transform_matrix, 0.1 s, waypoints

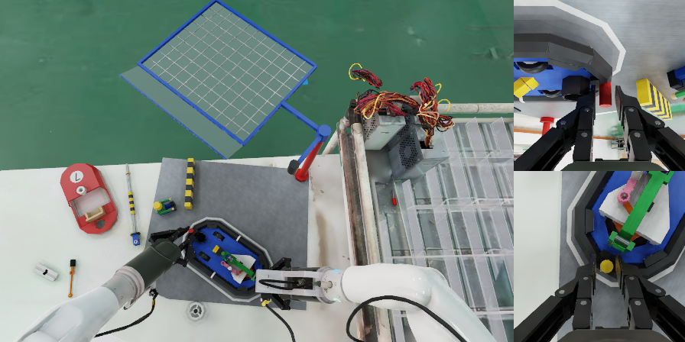R 453 -26 51, 1 49 -87, 100 -3 0, 21. L 578 178 47, 55 -35 -76, 53 85 0, 21. Camera 447 23 918, 34 -3 -94, 3 -100 4
right matrix: 0.031 0.999 0.014 0.453 0.868 -0.034 0.495 -0.026 0.495 -0.003 -0.869 0.051; gripper: 0.021
left matrix: -0.639 0.533 0.555 0.578 0.406 0.846 -0.345 0.178 -0.653 0.004 -0.757 0.047; gripper: 0.021

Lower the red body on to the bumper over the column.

right matrix: 0.027 0.999 0.018 0.453 0.869 -0.032 0.493 -0.028 0.493 0.002 -0.870 0.050
left matrix: -0.642 0.530 0.553 0.578 0.402 0.848 -0.346 0.177 -0.653 0.000 -0.758 0.048; gripper: 0.022
